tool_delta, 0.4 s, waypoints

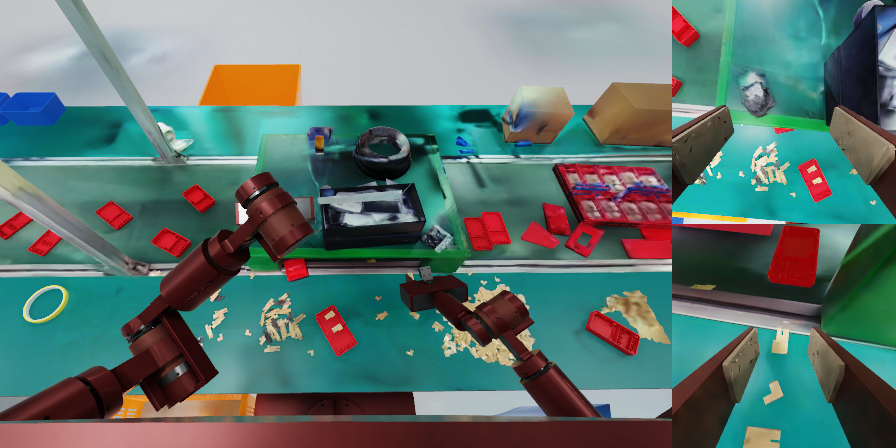R 227 766 318, -13 73 67, 98 0 19, 37. L -115 559 368, -4 91 42, 100 0 9, 74. Base. Head 0 57. Camera 798, 0 84 54, 100 0 0

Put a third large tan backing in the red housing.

R498496514500500500493 L500500500 B500500500 E500499
